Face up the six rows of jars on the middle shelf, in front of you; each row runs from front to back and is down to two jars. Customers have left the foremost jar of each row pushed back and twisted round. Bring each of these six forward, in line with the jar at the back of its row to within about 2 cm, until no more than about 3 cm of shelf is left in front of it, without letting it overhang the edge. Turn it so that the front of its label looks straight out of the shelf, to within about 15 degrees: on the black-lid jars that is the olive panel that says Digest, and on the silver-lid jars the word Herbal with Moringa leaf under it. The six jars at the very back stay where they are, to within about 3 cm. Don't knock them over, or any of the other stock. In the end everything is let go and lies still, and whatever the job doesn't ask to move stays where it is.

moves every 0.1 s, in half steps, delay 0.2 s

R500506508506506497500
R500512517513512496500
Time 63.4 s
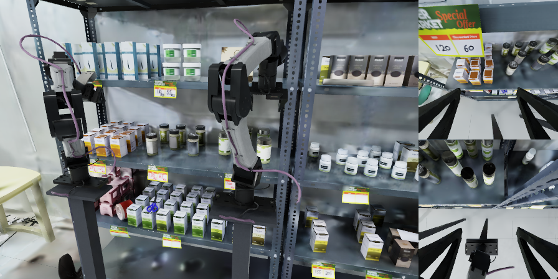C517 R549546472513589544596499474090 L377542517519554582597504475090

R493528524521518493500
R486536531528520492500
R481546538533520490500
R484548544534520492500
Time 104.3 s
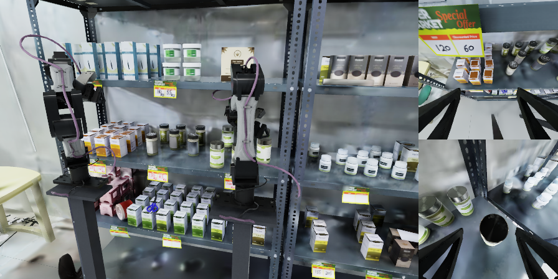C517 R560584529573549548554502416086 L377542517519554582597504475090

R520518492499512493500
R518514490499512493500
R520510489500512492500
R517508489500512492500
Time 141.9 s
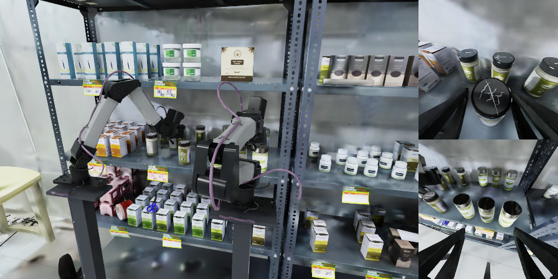C517 R534575482503547588600502495080 L450593576492529595600502508064

L510506501
L508504503499504501479
L508504503499504501479
L504504501499502501488
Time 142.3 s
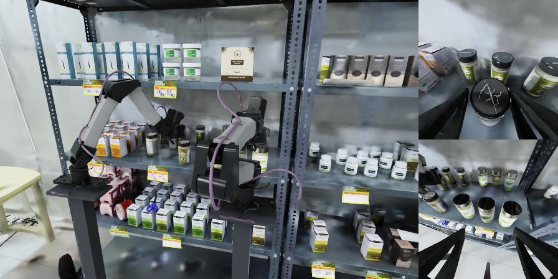C517 R534575482503547588600502495080 L450593576493529595600502507060

L504504501500502500488
L503504500500502500488
L506486497499506501490
L509468494499508501490
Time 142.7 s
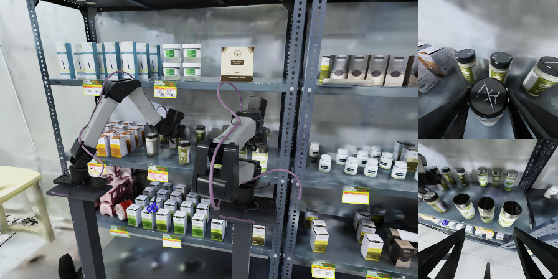C517 R534575482503547588600502495080 L451593576494529595600502506056

L517456486500520500490
L526446478503532497490
L529444461506544494490
L530440451510550490490
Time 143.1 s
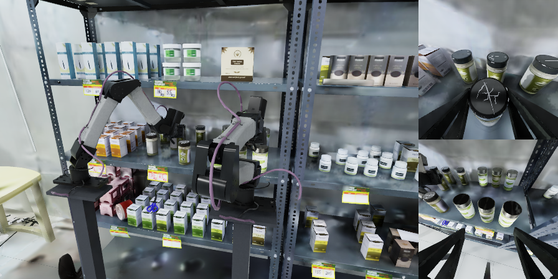C517 R534575482503547588600502495080 L453593576499531595600504500056

L532440444511554489490
L532440441513556487490
L527440439513558487490
L523442438511560486490
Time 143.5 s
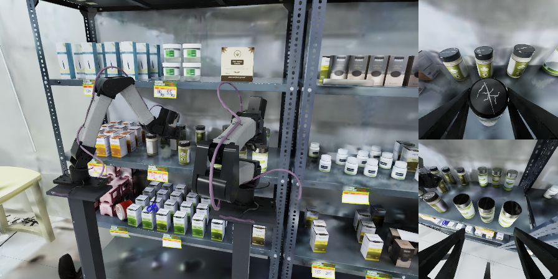C517 R534575482503547588600502495080 L456593568521534592597505476056

L517442438511560486490
L516442436513560487490
L515444432513562487490
L513446431514562486490
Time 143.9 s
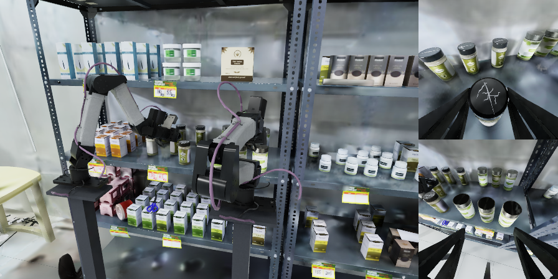C517 R534575482503547588600502495080 L457593558546536581586503450056

L509446432513562485490
L506446432513562485490
L501446432513564487490
L495450429513564487490
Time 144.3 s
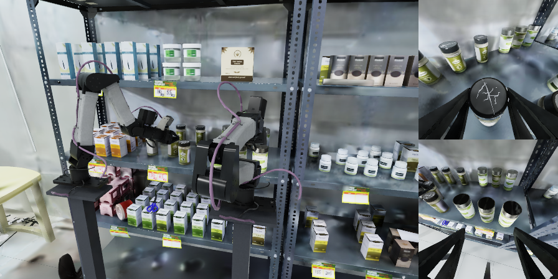C517 R534575482503547588600502495080 L456593549567536565570501428056

L489454429511564489490
L486464426509562492490
L482472428506560492490
L479476428504560493490
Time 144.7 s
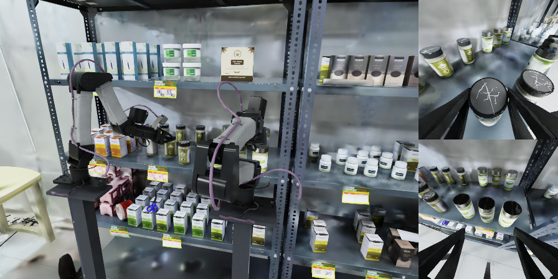C517 R534575482503547588600502495080 L454591542583534545548499412056

L475480435504556493490
L475480440503552494490
L481474455507544493490
L488466470510538490490
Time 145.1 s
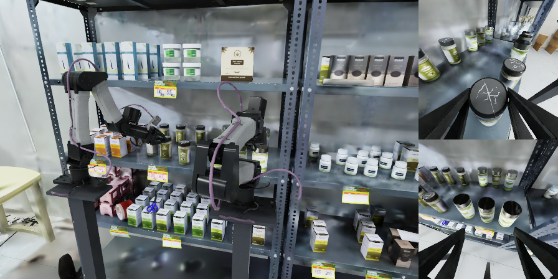C517 R534575482503547588600502495080 L449591535591534524526497404056

L494466483513530490490
L497474489510522490490
L500490492507516493490
L500504492506512494490
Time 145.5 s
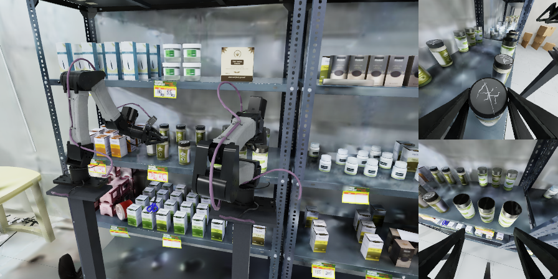C517 R534575482503547588600502495080 L446590533594532512513499401056

L500514492501510496490
L501516490501508496490
L503502492503506494523
L500500492501504496523
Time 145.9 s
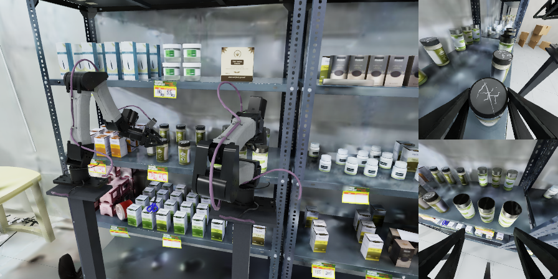C517 R534575482503547588600502495080 L446593533595532508509499400056

L493494487496504499516
L489486483494504500500
L473452484496504499500
L462414490501502496500
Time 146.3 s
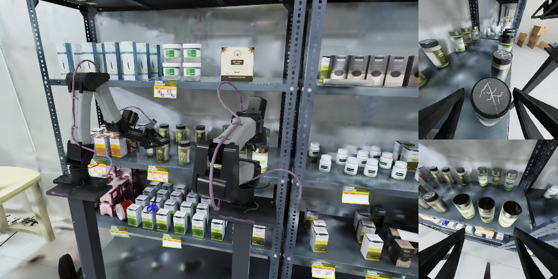C517 R534575482503547588600502495080 L446594533595531507508499400077

L469418491504504496500
L486448486501506496500
L497492475493508499500
L499506473489506500500
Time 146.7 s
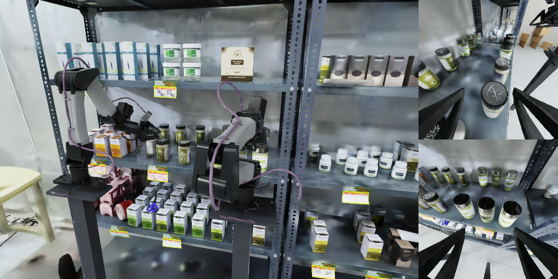C517 R534575482503547588600502495080 L441584535595529510509503400077

L499502479492504500500
L499502479494504500500
L499500482
L500496486
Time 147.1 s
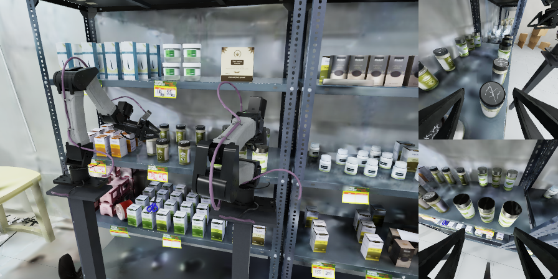C517 R534575482503547588600502495080 L441584534595530508508500400077

L500494492
L500494497
hold
hold
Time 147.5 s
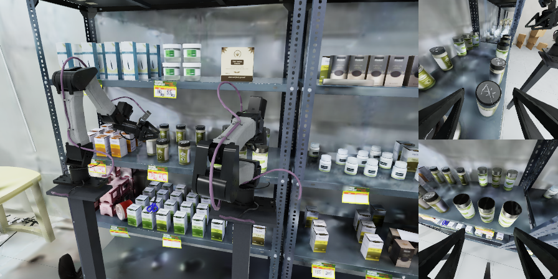C517 R534575482503547588600502495080 L441584532595530506507499400077

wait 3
L489504511499494504500
L477508520497486508500
L459510541497478514500
L441510563497468520500
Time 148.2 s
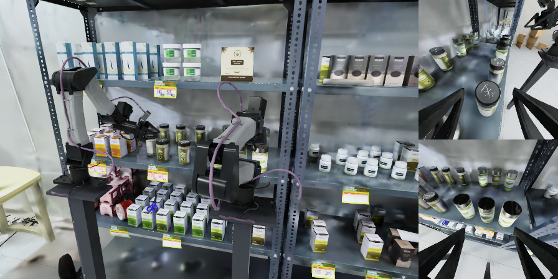C517 R534575482503547588600502495080 L440584532595530506507499400077

L451508556497472517500
L451502565500472517500
L453500563500474517500
L449498570500474517500
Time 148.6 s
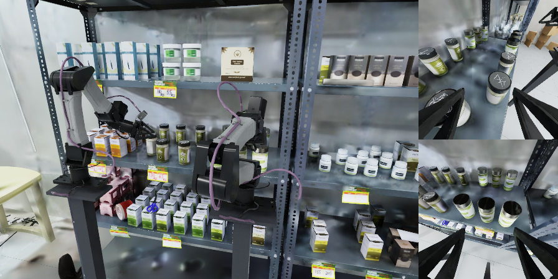C517 R534575482503547588600502495080 L433586538592536517519497402077

L460500556500478514500
L471502548498484513500
L480504542497488511500
L481500547499488510500
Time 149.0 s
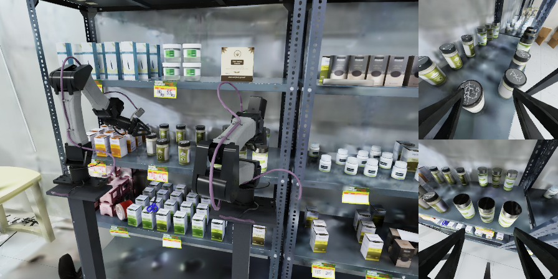C517 R534575482503547588600502495080 L427584546587541526529499404077

L481502544499490510500
L483506537497490508500
L484506535497490508500
L490512530499492507500
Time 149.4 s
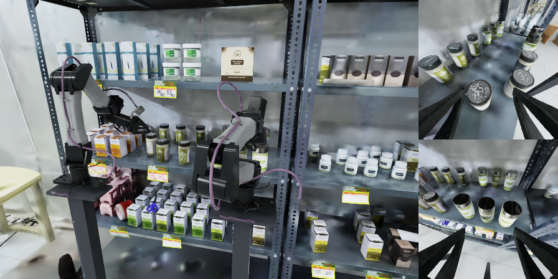C517 R534575482503547588600502495080 L425583550585543529532500405077

L494518525497494506500
L498524521499494504500
L498518521499496504500
L498510521501496504500
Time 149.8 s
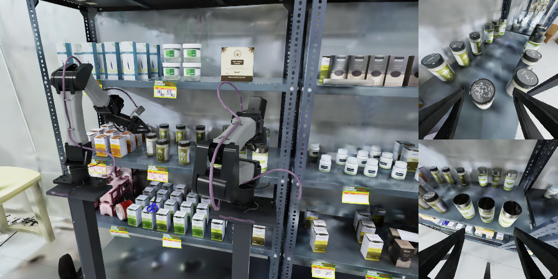C517 R534575482503547588600502495080 L425584551584545530533500406077

L497508520501496504500
L498506518501496504500
L497506520501496504500
L497506520501494504500
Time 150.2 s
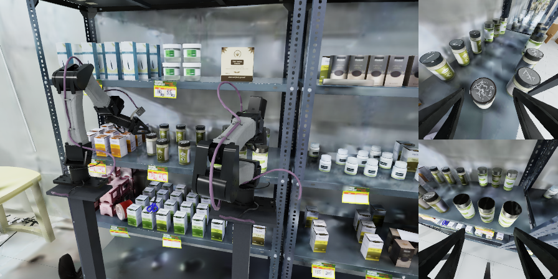C517 R534575482503547588600502495080 L425585552584545530534499406077

L497504517
L497500511
L499498507
L501498504
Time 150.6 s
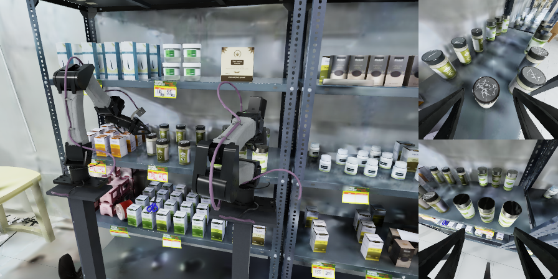C517 R534575482503547588600502495080 L424586554583546531535500406077

hold
hold
hold
hold
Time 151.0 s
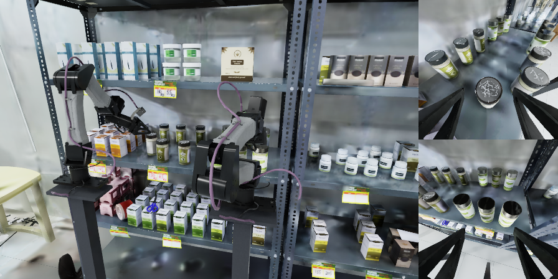C517 R534575482503547588600502495080 L424586554582547533536501407077

L511516511503500497500
L521532524509500497500
L525550517503500497500
L523558503497502500500
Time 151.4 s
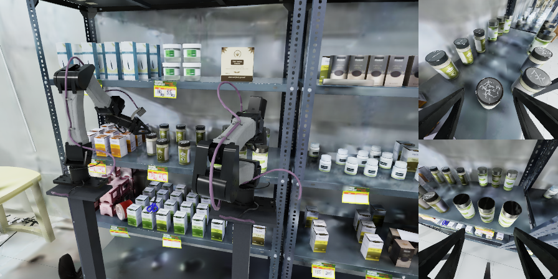C517 R534575482503547588600502495080 L425587556583546533536501407077

L511538494497500500486
L503522492497500500486
L499512490499500501493
L497510491
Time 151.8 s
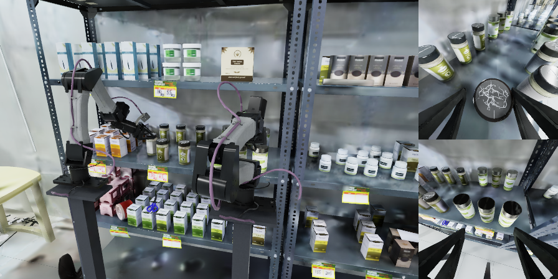C517 R534575482503547588600502495080 L428593558583546532536501407067

L499510490
L499510490
L499510490499500501479
L499508493499500501479
L499504496500500500487
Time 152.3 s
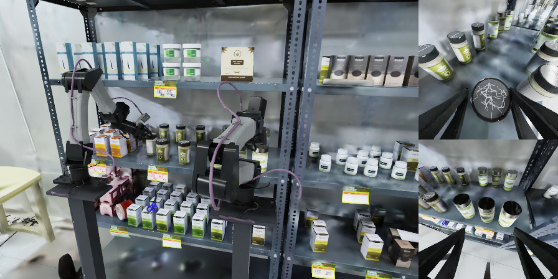C517 R534575482503547588600502495080 L428594557583546532536500407060

L499504496499500501488
L499504496499500501488
L497486497497496500490
L494468500496492501490
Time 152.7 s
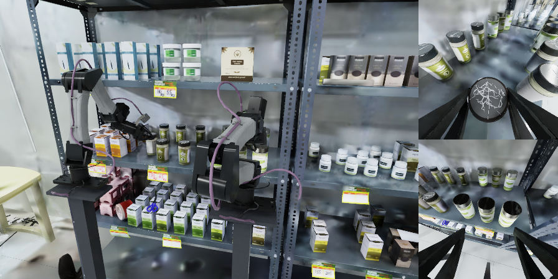C517 R534575482503547588600502495080 L428594557583545532536501407056

L493458510497480500490
L493448518501470499490
L494448523507460496490
L493450527510452493490
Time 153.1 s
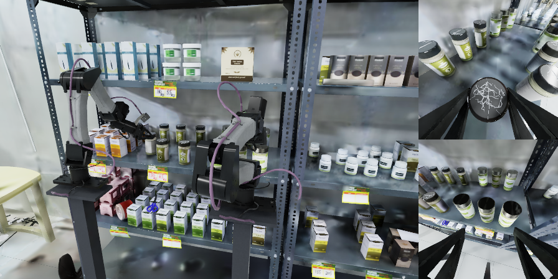C517 R534575482503547588600502495080 L427593557580548535541499409056

L490452527513444493490
L488452528514440492490
L486450525517438492490
L483446525518438490490
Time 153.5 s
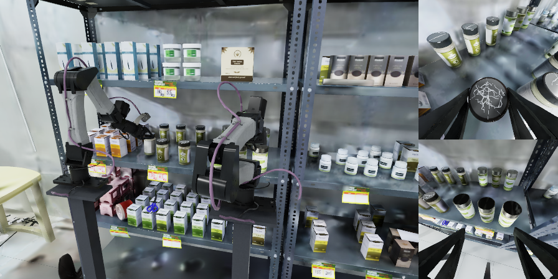C517 R534575482503547588600502495080 L426594555570552550559498420056

L479448521518436490490
L476448518517436492490
L476448515518436490490
L473446513520436489490
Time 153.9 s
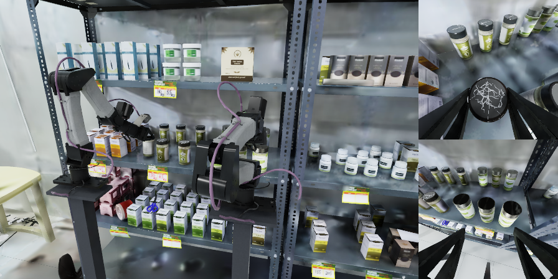C517 R534575482503547588600502495080 L424594553553553566578500438056

L472448508518436490490
L467450504517436489490
L466454500516438490490
L462464493513438490490
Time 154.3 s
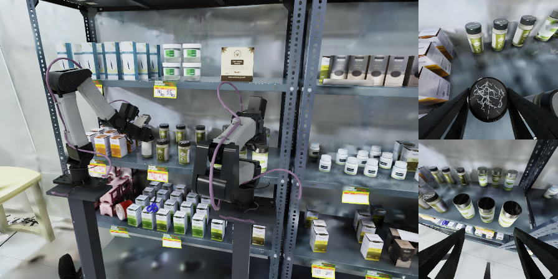C517 R534575482503547588600502495080 L423593550534552578591503459056

L462470487510440493490
L465472484510444493490
L472466488511452492490
L480458494514458489490
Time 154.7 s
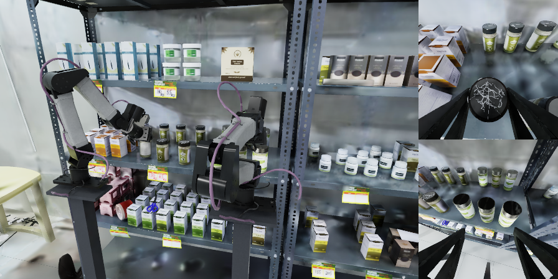C517 R534575482503547588600502495080 L420593546514551585598504481056

L489460503514466489490
L497462508514474489490
L503470514516480487490
L506480517516486487490
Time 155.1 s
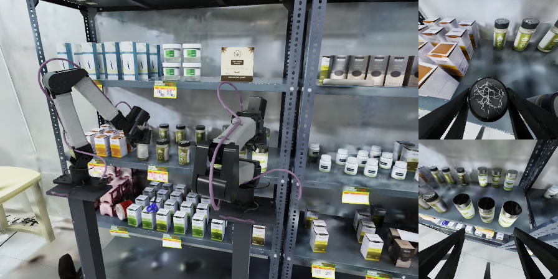C517 R534575482503547588600502495080 L417594542501551586600505496056

L506494517513488490490
L503502514510490493490
L499502510507492496523
L496500504504494499523
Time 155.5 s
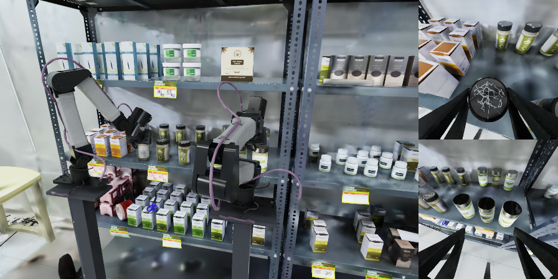C517 R534575482503547588600502495080 L418594542498548588600503500056

L490494496501494501516
L490484490500494503500
L495450477503496500500
L500412469506496494500
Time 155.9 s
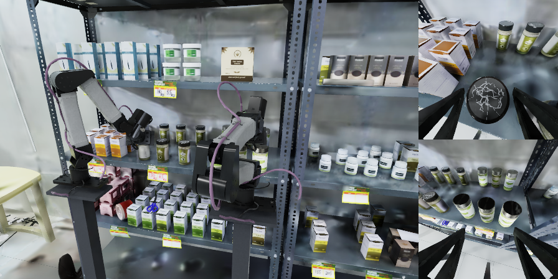C517 R534575482503547588600502495080 L418595542497548588600503501077

L502420479506494494500
L499448493506492497500
L489486500500492503500
L487498501499492504500
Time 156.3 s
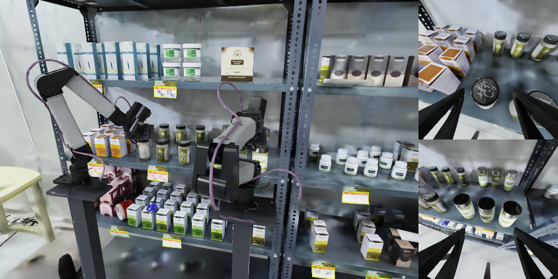C517 R534575482503547588600502495080 L419586538500546589600500500077

L491494503500494503500
L494490503503494500500
L497488506503496500500
L501486507
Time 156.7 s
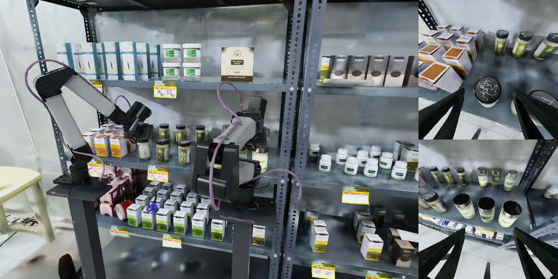C517 R534575482503547588600502495080 L418586537498547588600502501077

L503488506
L503492503
hold
hold
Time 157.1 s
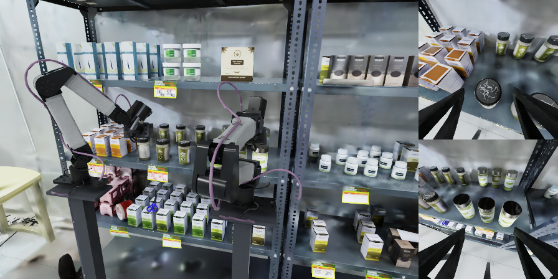C517 R534575482503547588600502495080 L418585538497546588600502503077

hold
L513500502497512500500
L525502503494524500500
L538502505490540499500
L545498506487552498500
L547496505490560499500
L548498500490566499500
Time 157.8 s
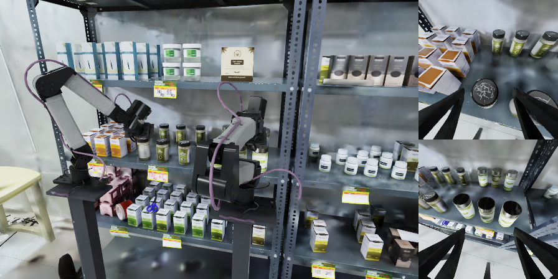C517 R534575482503547588600502495080 L420585539504549587600503494077

L545500498492570500500
L542504495492572500500
L541504490494572500500
L543502486497572500500
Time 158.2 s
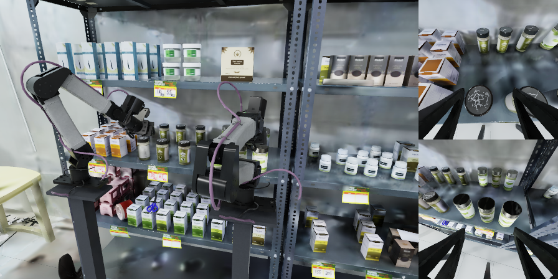C517 R534575482503547588600502495080 L423584541524554580595502470077

L541498485501572499500
L538498485501572499500
L534498483503572497500
L534500483503572497500
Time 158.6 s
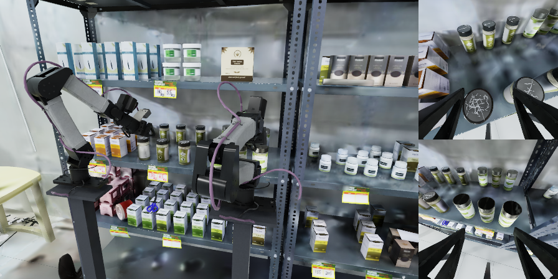C517 R534575482503547588600502495080 L425586542543558569584502446077

L530498479501572496500
L527498476501572496500
L521500470503572494500
L519502465501572493500
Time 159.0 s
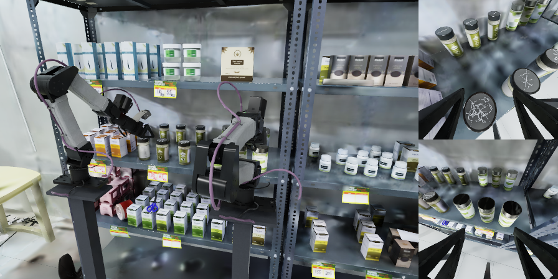C517 R534575482503547588600502495080 L426588542559560554567502426077

L509504463500568492500
L499502465499564490500
L482494464497552489500
L473490464496540487500
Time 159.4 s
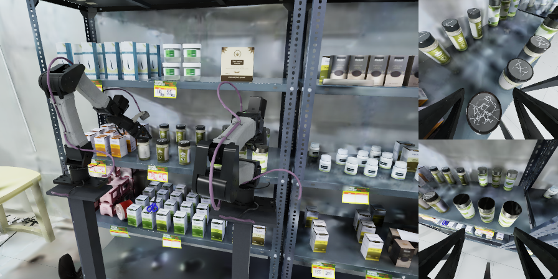C517 R534575482503547588600502495080 L426589542571561536545501411077

L475488463496532487500
L476480467496522487500
L476472473499516487500
L489478480502512487500
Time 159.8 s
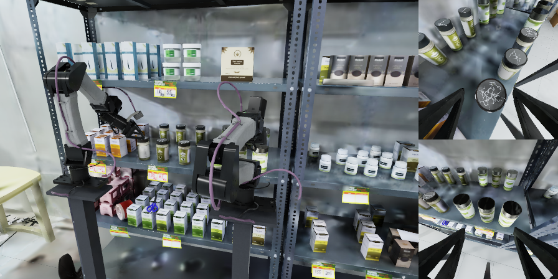C517 R534575482503547588600502495080 L419589541575561526533501406077

L506484486504512487500
L517486486504512487500
L517486486502510487500
L516486487502510487500
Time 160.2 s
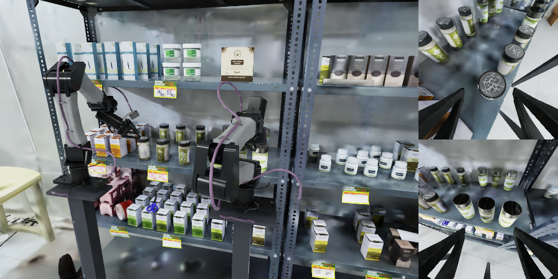C517 R534575482503547588600502495080 L415588540575561525531501405077

L514486489502508487500
L514486489502508487500
L514486489502508487500
L513488487502508487500
L510492490501506490500
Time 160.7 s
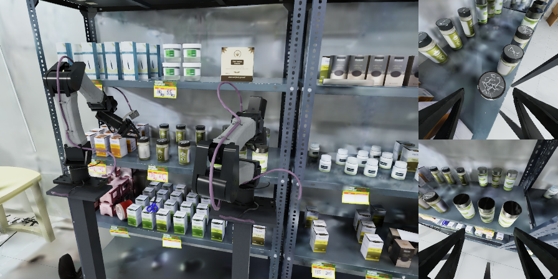C517 R534575482503547588600502495080 L416588540576560525530501405077

L507496493500504494500
L503500494
L500502494
L499504496
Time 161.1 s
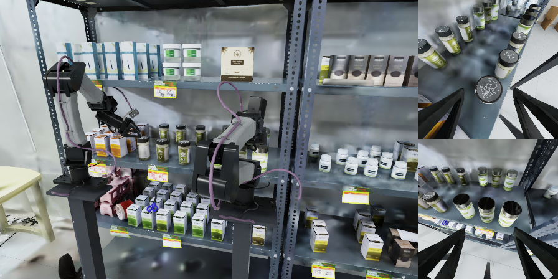C517 R534575482503547588600502495080 L417586539579556523527501404077

L499504496
hold
hold
hold
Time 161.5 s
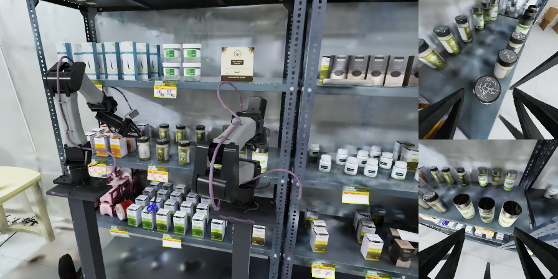C517 R534575482503547588600502495080 L417586539580556522527500404077

L508516514506498500500
L518534530511496500500
L521552521504498501500
L520562511494498503500
L510544510496496504486
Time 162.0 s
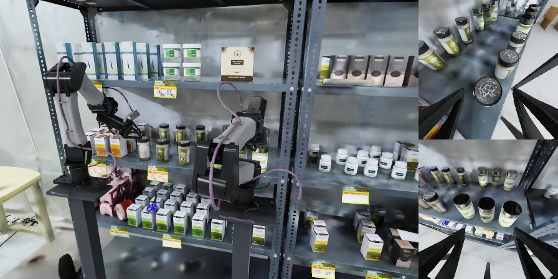C517 R534575482503547588600502495080 L419588539580555523526502404077

L503526511499496504486
L498514513500496503492
L497512511499496504500
L497514508497496503500
